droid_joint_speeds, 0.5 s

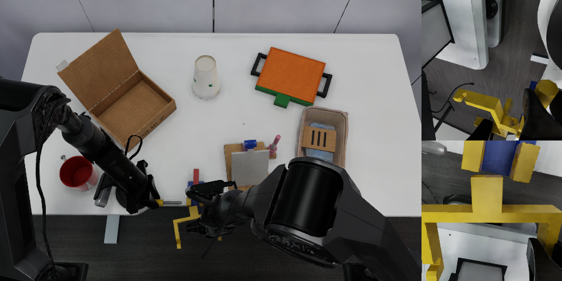R joints 68 131 -56 -6 18 61, 127 -6 35, 1 1 -100, 21 -98 -1, 9. L joints -10 132 -45 -55 35 -52, 187 154 38, -35 -43 -83, 92 -1 -38, 16. Camera 10 -2 857, 39 2 -92, 1 -100 -1

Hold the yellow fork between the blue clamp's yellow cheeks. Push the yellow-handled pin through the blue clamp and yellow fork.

[-0.04, -0.04, 0.09, -0.01, -0.08, -0.01, 1.00, 0.00, 0.00, 0.00, 0.00, 0.00, 0.00, 1.00]
